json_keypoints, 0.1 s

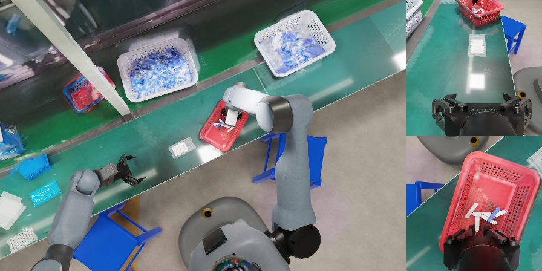R 463 -348 40, 0 0 -100, 74 67 1, 16. L 499 123 50, -5 -57 -82, -100 9 0, 103. Camera 229 -44 1303, 19 -12 -98, -55 -84 0
{"right": {"points": [462.9, -349.0, 160.1, 449.9, -360.5, 40.0, 476.8, -336.3, 40.2]}, "left": {"points": [505.2, 191.2, 148.0, 438.0, 128.1, 49.5, 560.7, 116.9, 50.1]}}

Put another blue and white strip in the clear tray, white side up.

{"right": {"points": [461.3, -348.8, 143.4, 447.9, -361.8, 23.5, 475.0, -337.5, 23.4]}, "left": {"points": [505.2, 191.3, 148.0, 438.0, 128.2, 49.5, 560.7, 116.9, 50.1]}}
